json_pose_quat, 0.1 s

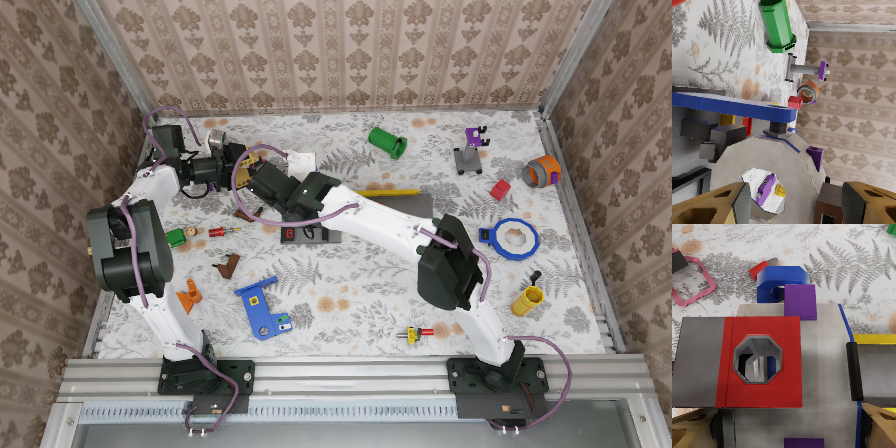R 357 88 172, 70 -1 -71, 1 -100 2, 56. L 435 215 172, 35 -89 -30, 15 -26 95, 42. Camera -158 1 948, 49 3 -87, 0 -100 -3
{"right": {"position": [0.357, 0.088, 0.172], "rotation": [0.007, 0.925, 0.009, 0.380], "gripper": 0.056}, "left": {"position": [0.435, 0.215, 0.172], "rotation": [0.584, 0.788, 0.168, 0.096], "gripper": 0.042}}

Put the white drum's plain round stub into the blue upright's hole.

{"right": {"position": [0.363, 0.094, 0.172], "rotation": [0.000, 0.923, 0.004, 0.384], "gripper": 0.015}, "left": {"rotation": [0.585, 0.788, 0.168, 0.096], "gripper": 0.041}}
